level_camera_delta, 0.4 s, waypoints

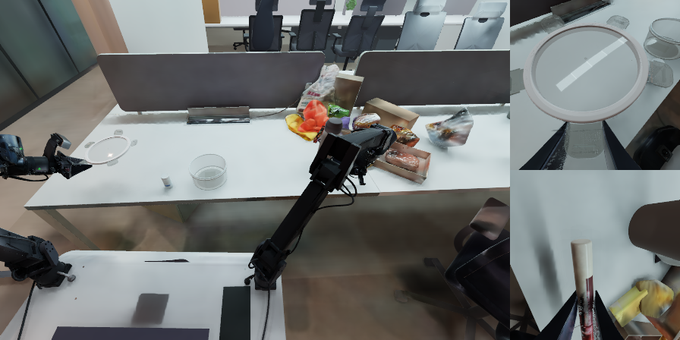R 388 588 608, -5 92 40, 5 -39 92, 17. L -606 501 548, 50 55 67, 80 0 -60, 33. Camera 652, 0 69 72, 100 0 0

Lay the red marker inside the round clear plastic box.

R467467488506500504485 L500500500500500500487
